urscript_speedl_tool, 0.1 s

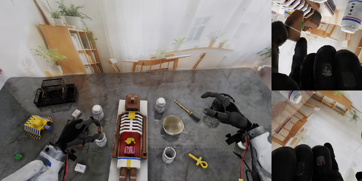R 252 485 343, -97 -7 22, -21 -13 -97, 58, tips -35 -112 221, -17 -182 209, -6 -114 116, 1 -118 100, 4 -112 83. L -150 581 299, 89 44 16, -6 -22 97, 24, tips -12 150 195, -4 173 186, -14 134 98, -5 130 90, 3 129 80. Camera 714, 0 75 66, 100 0 0

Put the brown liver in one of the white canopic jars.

speedl(in_tool([0.000, 0.000, 0.000, 0.00, 0.00, 0.00]), a=5) # right
rq_move(93) # right
set_thumb([0.000, 0.000, 0.000]) # right
set_index([0.000, 0.000, 0.000]) # right
set_middle([0.000, 0.000, 0.000]) # right
set_ring([0.000, 0.000, 0.000]) # right
set_little([0.000, 0.000, 0.000]) # right
speedl(in_tool([0.019, 0.015, -0.025, -0.21, -0.28, -0.47]), a=5) # left
rq_move(242) # left
set_thumb([0.000, 0.000, 0.000]) # left
set_index([0.000, 0.000, 0.000]) # left
set_middle([0.000, 0.000, 0.000]) # left
set_ring([0.000, 0.000, 0.000]) # left
set_little([0.000, 0.000, 0.000]) # left
